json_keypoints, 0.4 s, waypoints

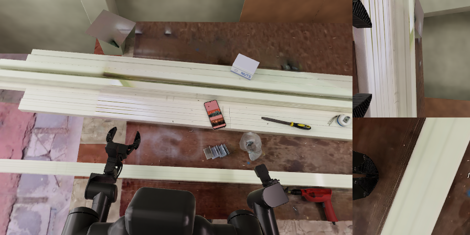R 165 -446 13, 0 0 -100, 34 -94 0, 3. L 472 210 130, 95 -19 -26, -19 -98 1, 105. Camera 68 -34 1298, 37 0 -93, 1 -100 0
{"right": {"points": [164.5, -445.8, 132.5, 160.5, -434.8, 12.5, 168.5, -456.7, 12.5]}, "left": {"points": [358.8, 232.6, 161.6, 460.4, 148.7, 130.6, 484.3, 271.6, 129.3]}}

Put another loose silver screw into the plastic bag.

{"right": {"points": [173.6, -444.6, 162.8, 169.8, -435.2, 42.8, 176.6, -454.0, 42.8]}}
